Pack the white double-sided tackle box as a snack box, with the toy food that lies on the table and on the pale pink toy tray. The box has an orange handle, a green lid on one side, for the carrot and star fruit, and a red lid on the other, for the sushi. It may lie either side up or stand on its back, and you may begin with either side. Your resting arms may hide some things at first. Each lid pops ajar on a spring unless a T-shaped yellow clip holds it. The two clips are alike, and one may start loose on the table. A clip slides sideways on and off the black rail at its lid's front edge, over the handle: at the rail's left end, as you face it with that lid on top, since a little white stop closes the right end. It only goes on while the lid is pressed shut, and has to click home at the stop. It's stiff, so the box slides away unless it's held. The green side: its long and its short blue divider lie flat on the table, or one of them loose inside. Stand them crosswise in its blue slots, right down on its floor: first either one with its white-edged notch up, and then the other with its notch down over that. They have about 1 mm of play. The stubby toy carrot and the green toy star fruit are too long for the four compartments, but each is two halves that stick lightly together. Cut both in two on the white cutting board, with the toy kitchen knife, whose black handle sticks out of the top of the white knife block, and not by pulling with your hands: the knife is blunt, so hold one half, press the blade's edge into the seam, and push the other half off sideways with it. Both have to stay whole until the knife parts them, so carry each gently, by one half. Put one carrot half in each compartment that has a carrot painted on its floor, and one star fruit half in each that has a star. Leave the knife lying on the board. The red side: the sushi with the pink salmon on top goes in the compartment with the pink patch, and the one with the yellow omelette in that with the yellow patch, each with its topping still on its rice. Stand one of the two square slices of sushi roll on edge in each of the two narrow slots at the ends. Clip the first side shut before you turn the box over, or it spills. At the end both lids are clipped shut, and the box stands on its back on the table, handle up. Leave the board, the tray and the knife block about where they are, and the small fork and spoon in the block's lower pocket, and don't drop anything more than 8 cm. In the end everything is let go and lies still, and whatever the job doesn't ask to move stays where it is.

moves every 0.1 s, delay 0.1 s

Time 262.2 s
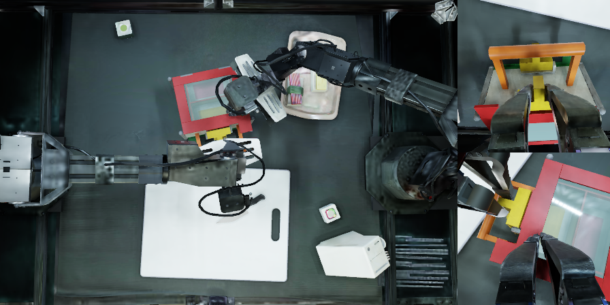C587 R506687281440573467449497586000 L501693266496597525402500482011

R506516498499499496500
R506516499499500496500
R506516498499499496500
R506517499499500496500
R506516498499500496500
R506516499499500496500
R506516499499500496500
R506516499499500496500
R506516498499499496500
R506516499499499496500
R506517499498500496500
R507517498499499496500
R507516498499500496500
R506516498498500495500
R506516498499500496500 L497499499
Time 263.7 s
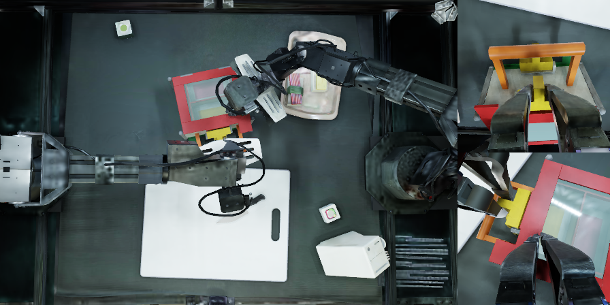C587 R506687281440573467449497586000 L501693266496597525402500482011

R506516498499499496500 L494499499
R507516498499499496500 L489500498
R506517498498499495500 L486500497
R507517498498500495500 L478500496
R507516498499500495500 L474500495
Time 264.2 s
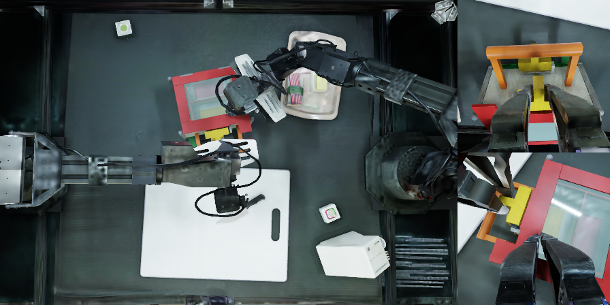C587 R506687281440573467449497586000 L499693266498597525402502483011

R507516498499500495500 L472500494
R507517498499499495500 L471500493
R507518498499499495500 L471501492
R507517498499499496500 L471501491
R507516498499499496500 L481501493
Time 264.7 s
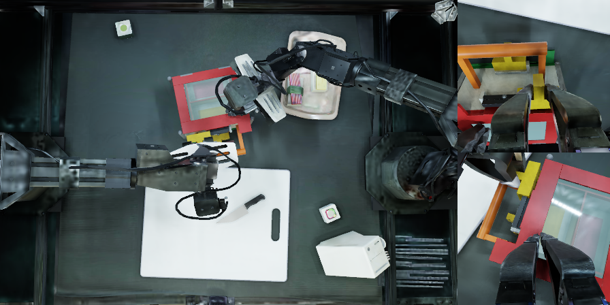C587 R506687281440573467449497586000 L489693264497597525402501482011

R507516498499499496500 L490500495
R507516498499499496500 L498495495
R507516499499500496500 L500494495
R506516499498500496500 L501494495
R506517498498500495500 L501494495
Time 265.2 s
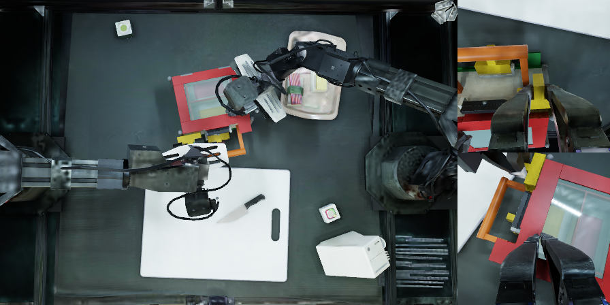C587 R506687281440573467449497586000 L484695264494597525402499481011

R506516498499500495500 L501495496
R507516498499499496500 L501497496
R507516498499499496500 L501498497
R507516499499500496500 L501498498
R507517499499500495500
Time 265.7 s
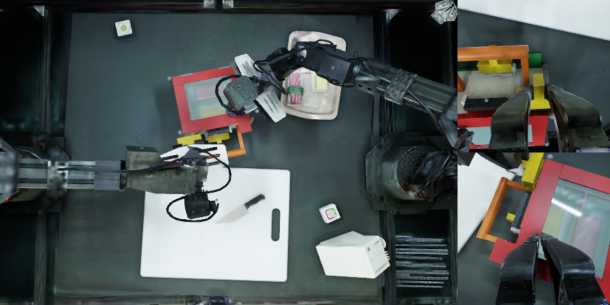C587 R506687281440573467449497586000 L485694263495597525402500481011

R507516498499499495500
R507516498499499496500
R507517498499499495500
R507508498498500495500 L490494497
R506498499498500495500 L479488494500502500490
R506491498499500496500 L477483474500509496490
R503483499 L479481455499514493490
R502480490506499494514 L476483446498517491490
